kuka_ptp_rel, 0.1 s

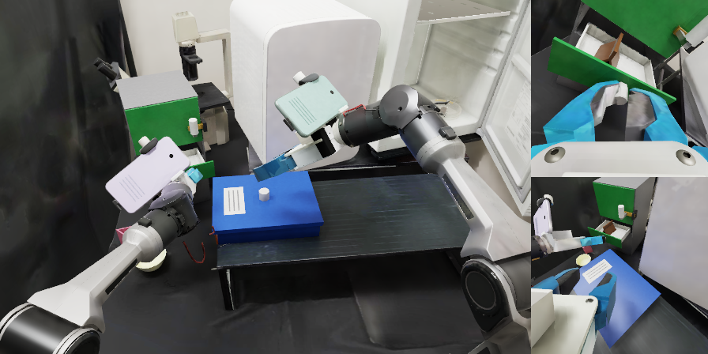R joints 13 83 -92 35 61 96, 386 -47 300, 56 58 -59, 72 -70 -1, 52. L joints -27 93 -73 64 36 27, 520 150 184, 92 8 -39, 29 -80 53, 16. Camera -219 32 744, 79 -9 -61, -12 -99 -1

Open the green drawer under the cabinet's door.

R: GRIP(52.5)
L: PTP_REL {A1 -0.03, A2 -0.32, A3 0.68, A4 1.30, A5 -0.15, A6 -1.49}
L: GRIP(9.6)
